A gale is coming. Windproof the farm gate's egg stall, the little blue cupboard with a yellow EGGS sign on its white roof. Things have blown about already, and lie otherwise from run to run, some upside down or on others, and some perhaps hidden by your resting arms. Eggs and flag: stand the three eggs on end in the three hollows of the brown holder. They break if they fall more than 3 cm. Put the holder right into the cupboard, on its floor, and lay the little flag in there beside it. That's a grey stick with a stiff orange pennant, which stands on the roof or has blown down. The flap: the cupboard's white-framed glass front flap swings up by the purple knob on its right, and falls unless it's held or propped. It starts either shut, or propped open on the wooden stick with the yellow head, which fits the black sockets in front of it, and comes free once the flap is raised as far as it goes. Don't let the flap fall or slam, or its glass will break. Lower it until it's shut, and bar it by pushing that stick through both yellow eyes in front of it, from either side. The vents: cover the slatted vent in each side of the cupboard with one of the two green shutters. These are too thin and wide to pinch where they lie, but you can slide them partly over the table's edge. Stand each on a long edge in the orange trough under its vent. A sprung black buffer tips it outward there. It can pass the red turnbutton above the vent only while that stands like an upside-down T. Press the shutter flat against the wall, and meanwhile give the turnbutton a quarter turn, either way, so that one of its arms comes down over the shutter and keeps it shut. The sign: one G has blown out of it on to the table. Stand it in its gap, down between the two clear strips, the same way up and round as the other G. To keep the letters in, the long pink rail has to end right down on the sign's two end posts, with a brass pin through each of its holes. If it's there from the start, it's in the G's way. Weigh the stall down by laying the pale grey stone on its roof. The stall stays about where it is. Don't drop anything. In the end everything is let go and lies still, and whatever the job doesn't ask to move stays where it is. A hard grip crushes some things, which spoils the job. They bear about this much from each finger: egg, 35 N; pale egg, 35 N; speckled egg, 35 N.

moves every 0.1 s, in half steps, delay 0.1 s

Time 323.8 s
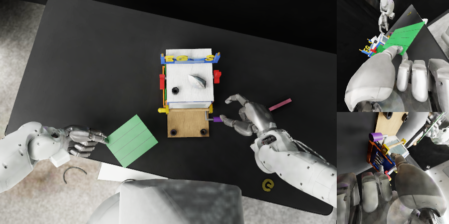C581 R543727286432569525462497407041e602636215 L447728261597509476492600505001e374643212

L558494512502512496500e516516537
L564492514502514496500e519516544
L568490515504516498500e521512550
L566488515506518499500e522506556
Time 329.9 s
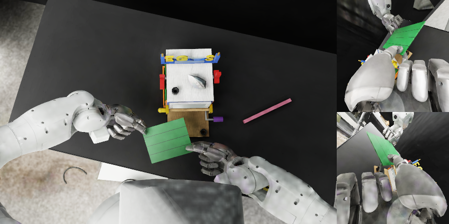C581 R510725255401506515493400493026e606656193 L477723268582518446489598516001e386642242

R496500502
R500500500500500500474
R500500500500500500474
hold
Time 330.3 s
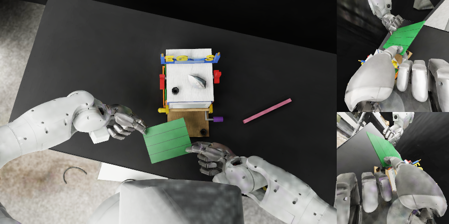C581 R510725256401506515493400493003e605656194 L477723268582518446489598516001e386642242

hold
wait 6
L500500500500500500528
L500500500500500500528
L500500500500500500516
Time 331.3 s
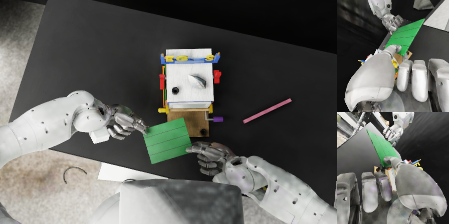C581 R510725256401506515493400493002e605656194 L477723268582518446489598516017e386642242

hold
hold
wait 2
L491498507
L479496512
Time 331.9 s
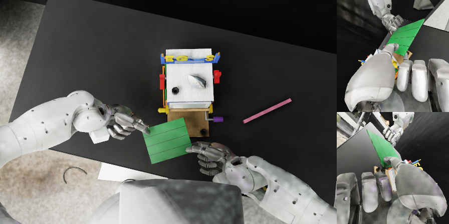C581 R510725256401506515493400493002e605656194 L477723268582518446489598516025e386642242

L477496514
L479496514
L483496512e501482510
L489496507e501482512
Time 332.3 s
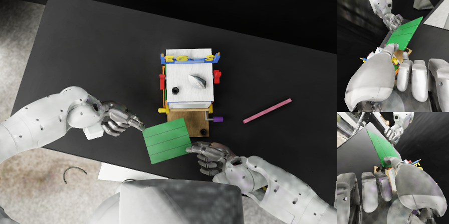C581 R510725256401506515493400493002e605656194 L472722271582518446489598516025e385640242

L470474525
L445458536
L464474524
L491496507
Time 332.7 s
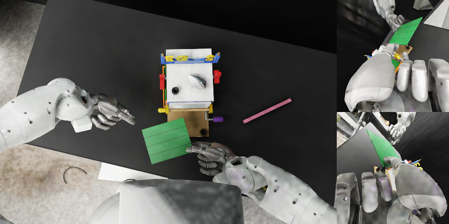C581 R510725256401506515493400493002e605656194 L466717275582518445489598516025e384635242

L500500500
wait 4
R502498502498502500500e502498500
R509490509496506504500e504494498
R516480520495514509500e507490493
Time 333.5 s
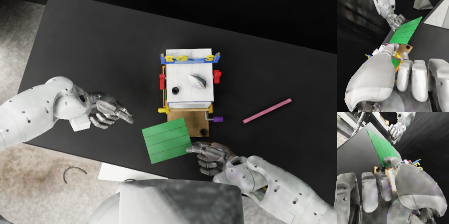C581 R510724256401505516494400495002e606656194 L465717276582518446489598516025e383634242

R523470528493520513500e509486491
R532462535491524515500e511482489
R540456542490526519500e513480485
R547450547488530521500e514478482
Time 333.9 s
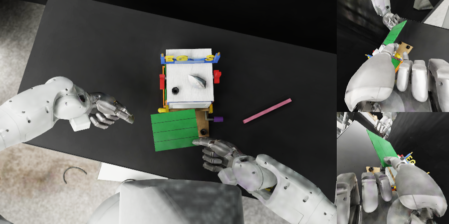C581 R516717263405496532505400502002e608653192 L465717276582518446489598516025e383634242

R551446549488534523500e514474480
R557442548489536525500e514474478
R561442546489536525500e514474476
R565444546490538525500e512476477
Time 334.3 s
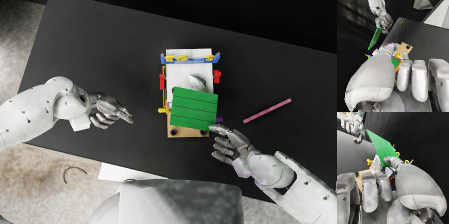C581 R527705273419483556525403507002e610647187 L465717276582518446489598516025e383634242

R565448542490536525500e510478477
R564452536492532523500e508480477
R559456530494530521500e508482477
R553462525494526521500e506484481
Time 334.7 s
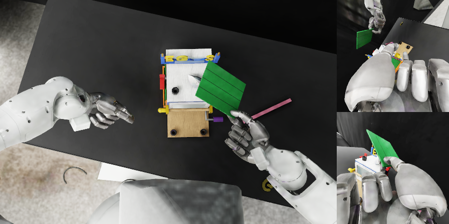C581 R540695281438476575542410506002e612643183 L465717276582518446489598516025e383634242

R544470518496522517500e504488483
R533478513497516510500e503492488
R519488508499508506500e501494494
R506494503e500498498
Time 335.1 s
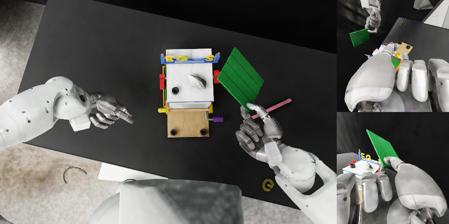C581 R549688285455472585555416501002e613641179 L465717276582518446489598516025e383634242

hold
hold
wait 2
R502506502496502500500e500502502
R507520505490504503500e499504506
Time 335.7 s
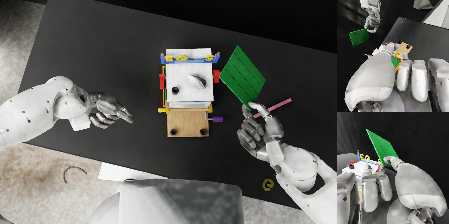C581 R550688285456471585555417500002e613640179 L465717276582518446489598516025e383634242

R511536513481504508500e497510514
R514550517471506515500e494514519
R514562519466510520500e492520525
R510570519460510526500e491524529
